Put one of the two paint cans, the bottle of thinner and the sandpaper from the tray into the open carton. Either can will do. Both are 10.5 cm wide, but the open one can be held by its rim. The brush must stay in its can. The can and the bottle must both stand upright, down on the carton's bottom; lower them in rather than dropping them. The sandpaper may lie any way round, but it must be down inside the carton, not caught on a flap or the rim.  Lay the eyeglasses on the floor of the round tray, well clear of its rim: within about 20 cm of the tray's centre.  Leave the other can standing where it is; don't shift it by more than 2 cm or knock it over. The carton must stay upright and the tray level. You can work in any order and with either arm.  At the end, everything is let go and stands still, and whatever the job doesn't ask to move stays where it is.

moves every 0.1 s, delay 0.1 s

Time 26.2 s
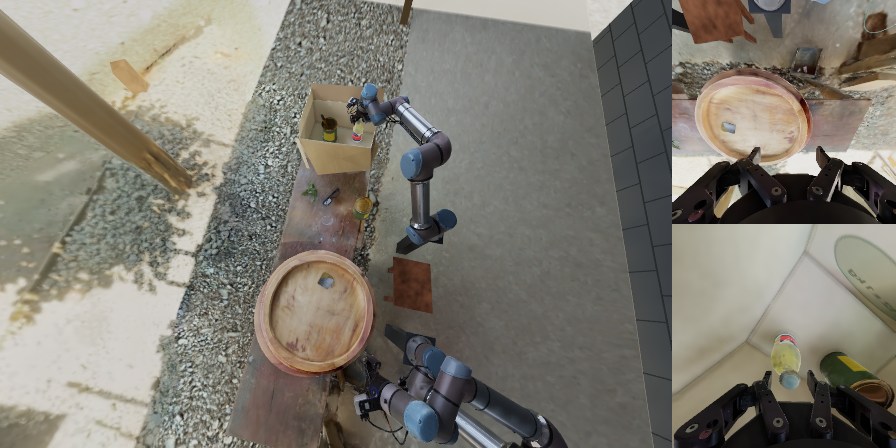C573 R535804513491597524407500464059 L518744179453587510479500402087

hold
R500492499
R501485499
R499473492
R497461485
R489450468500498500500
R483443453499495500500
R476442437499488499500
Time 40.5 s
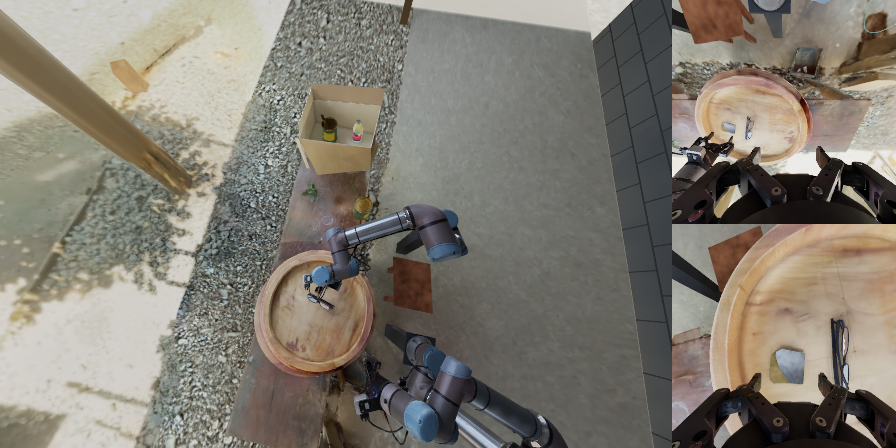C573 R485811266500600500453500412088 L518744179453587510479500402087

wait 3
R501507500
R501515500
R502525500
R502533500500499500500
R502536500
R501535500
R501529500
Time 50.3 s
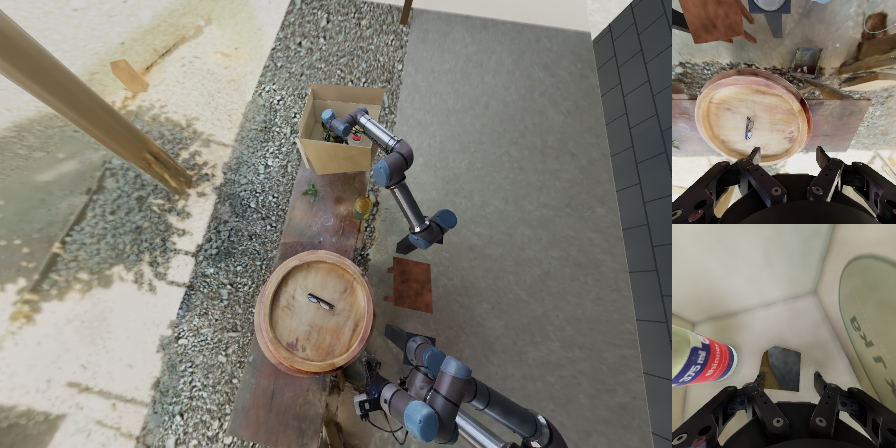C573 R515841486534594492452510413081 L518744179453587510479500402087

hold
hold
hold
hold
hold
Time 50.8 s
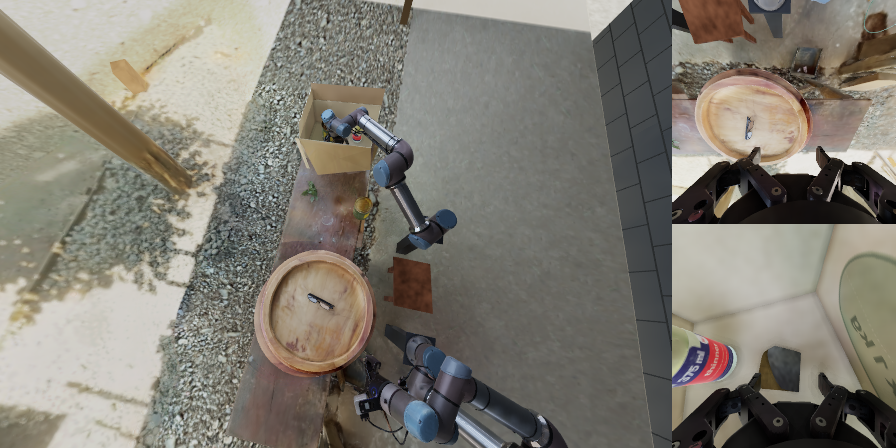C573 R515841486534594492452510413088 L518744179453587510479500402087

hold
hold
hold
hold
R500499500
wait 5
R500491500
R500483500
R497466504
R495451507
R495432511501500505500
R495419513502500508500
R501410508503500512500
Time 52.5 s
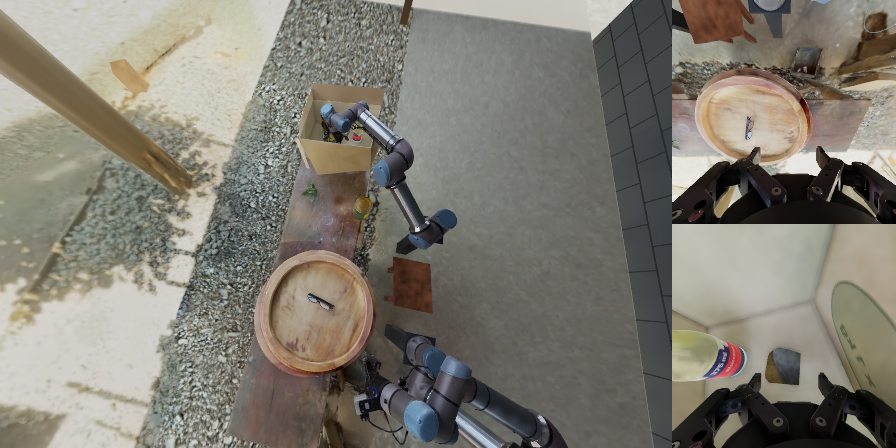C573 R514832487534594492452510413088 L518744179453587510479500402087

R506399504504500516500
R511396496504499518500
R515395489504499520500
R515400483504499519500
R515405479504499518500
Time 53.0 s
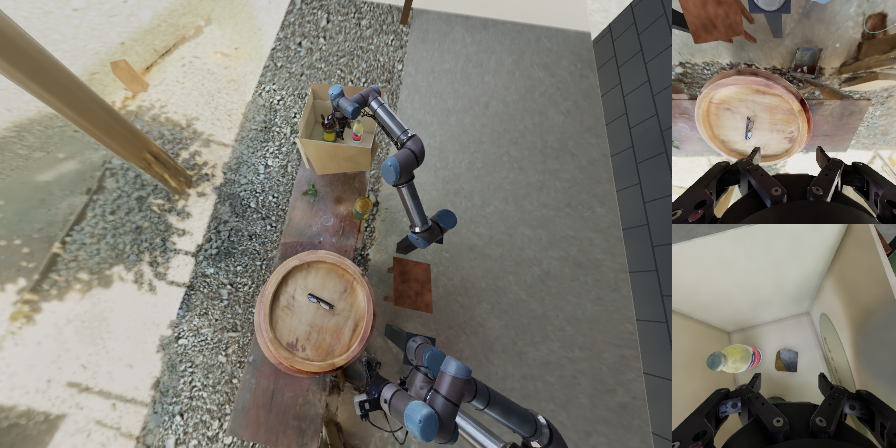C573 R516801488518598495451505413088 L518744179453587510479500402087

R513418478504499515500
R511429479503499512500
R508444482502499509500
R506455484502500506500
R504470489501500504500
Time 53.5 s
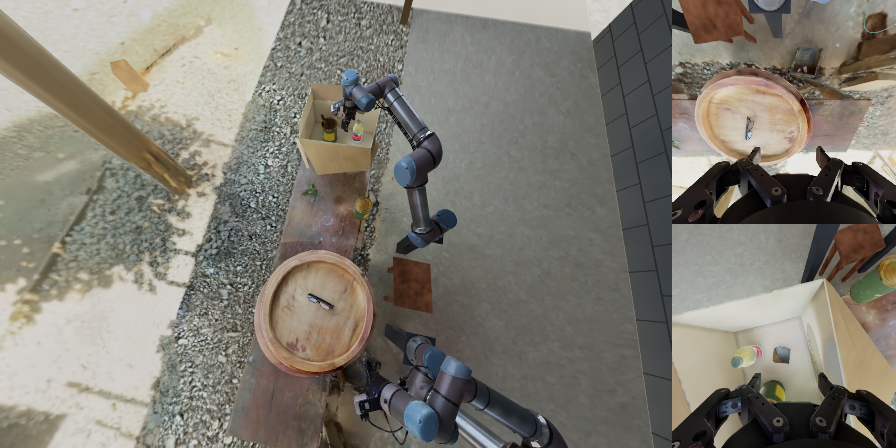C573 R519777482503600499452500412088 L518744179453587510479500402087

R503481492
R502490496
R501495498
R501498499
hold
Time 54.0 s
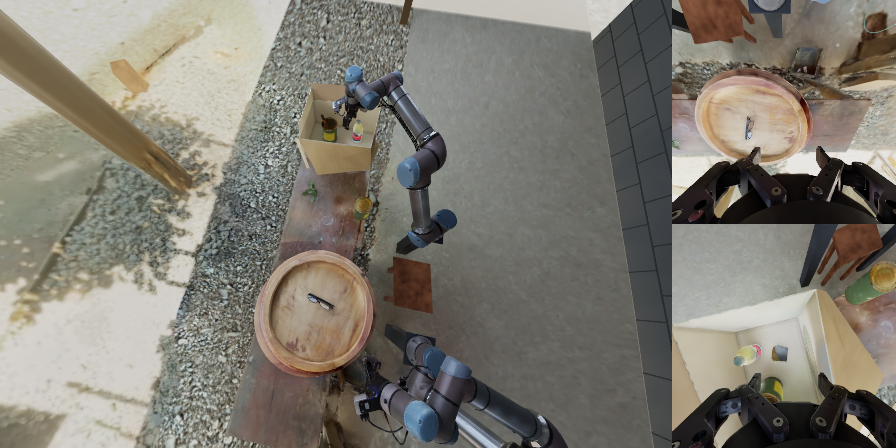C573 R520771480500600500452500412088 L518744179453587510479500402087

hold
hold
hold
hold
hold
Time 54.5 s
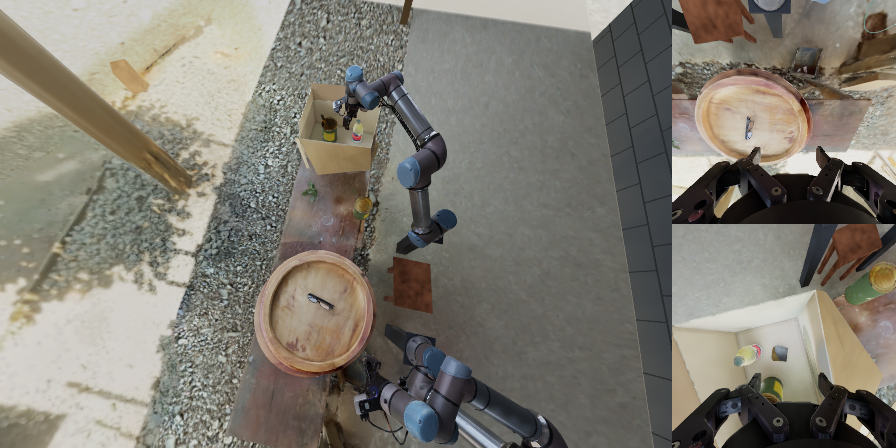C573 R520770480500600500452500412088 L518744179453587510479500402087

hold
hold
hold
hold
hold
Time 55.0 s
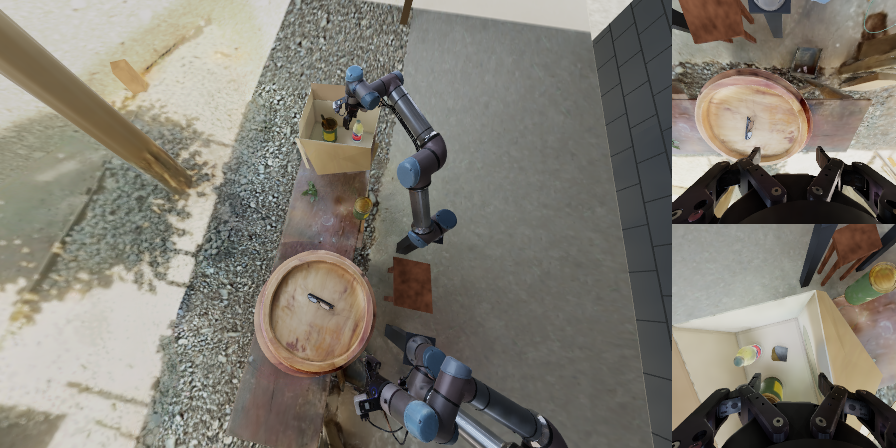C573 R520770480500600500452500412088 L518744179453587510479500402087

hold
hold
hold
hold
hold
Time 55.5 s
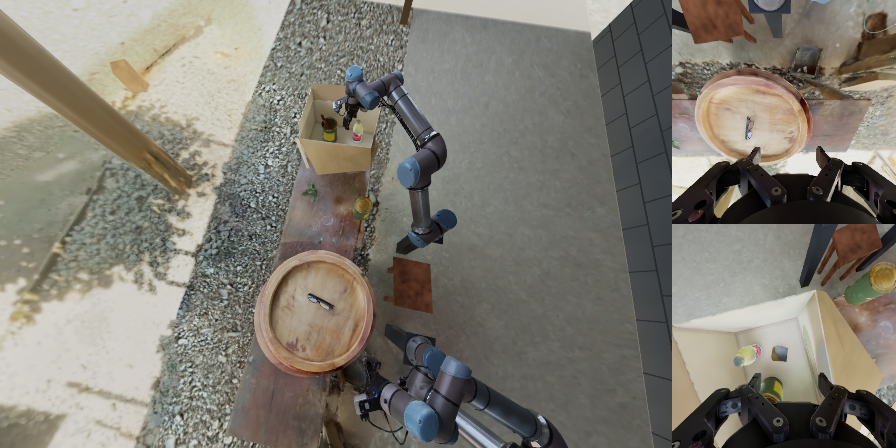C573 R520770480500600500452500412088 L518744179453587510479500402087

done
